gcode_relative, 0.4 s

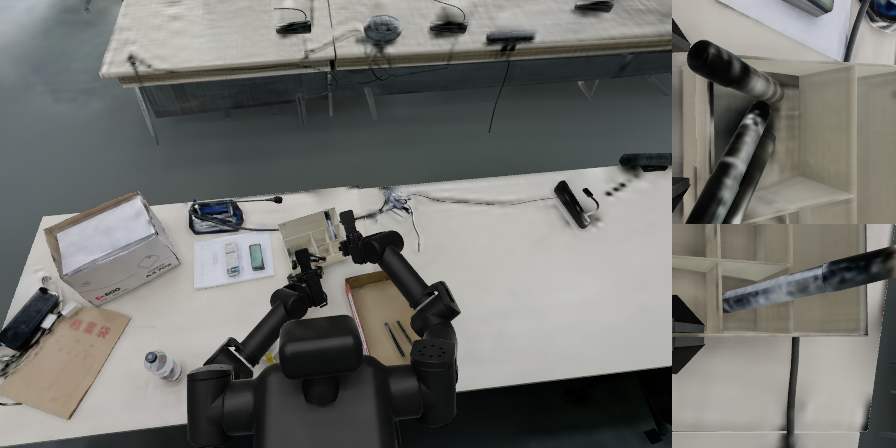R 600 -113 71, 56 14 -82, 24 -97 0, 3. L 520 52 27, 68 17 -72, 24 -97 0, 87. Camera -149 -23 1366, 54 -4 -84, -9 -100 -1

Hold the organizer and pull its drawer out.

T1 G91 G1 X0.3 Y-0.1 Z0.1 A0.0 B0.0 C0.0 S0.0
T2 G91 G1 X5.7 Y5.0 Z-7.7 A-0.2 B0.1 C0.1 S87.4
